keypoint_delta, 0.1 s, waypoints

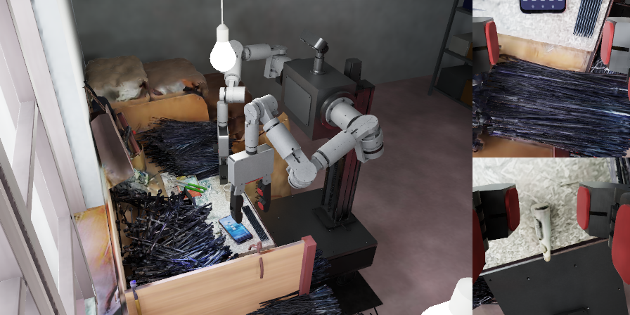R -64 1238 1641, -1 100 1, -6 -1 100, 67. L 57 1121 1249, 1 100 -3, 88 0 48, 106. Camera 1288, 0 56 83, 100 0 0

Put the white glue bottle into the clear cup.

R500500501500499502500501493 L500500500499500501499501500
